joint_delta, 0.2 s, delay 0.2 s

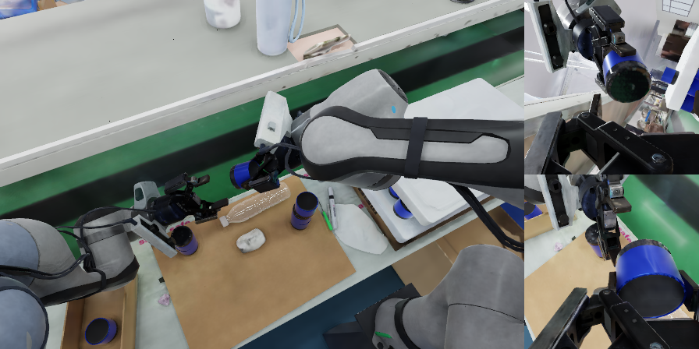R joints 40 -26 -19 -152 43 150 113, 440 -70 299, 27 61 -74, 82 -55 -15, 60. L joints 13 35 -17 -122 -85 76 45, 456 1 257, -21 -91 35, -37 -26 -89, 88. Camera 138 40 852, 45 -22 -87, -43 -90 0

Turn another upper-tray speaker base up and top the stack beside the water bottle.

R525545495531537523492460 L509514488506462475488499
